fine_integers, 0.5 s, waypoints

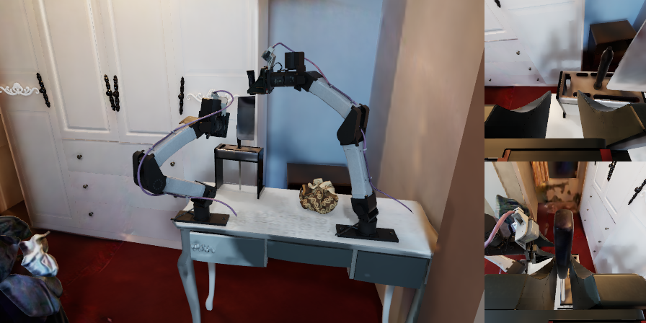R 232 156 479, 14 99 -7, 99 -14 4, 16. L 215 285 304, 98 3 -18, 1 -99 -11, 41. Camera -1103 -40 674, 92 16 -35, 17 -99 0
23226,15563,47890,-13472,-12242,-13056,1596,21458,28550,30429,-23420,980,-19578,4141

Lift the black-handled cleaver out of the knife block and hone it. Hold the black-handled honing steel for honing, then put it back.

23668,15938,45177,-13701,-12311,-12986,0,21441,29039,30010,-23336,1323,-19242,4212
